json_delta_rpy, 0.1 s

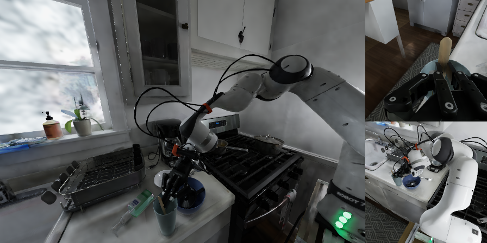R 335 591 136, -42 79 -45, 89 46 -1, 16. Camera 48 671 495, 85 -48 -22, -50 -87 -3

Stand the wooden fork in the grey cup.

{"arm": {"position": {"x": 0.3, "y": -0.3, "z": 0.1}, "rotation": {"roll": 0.0, "pitch": -0.2, "yaw": -0.1}, "grip": 0.00}}
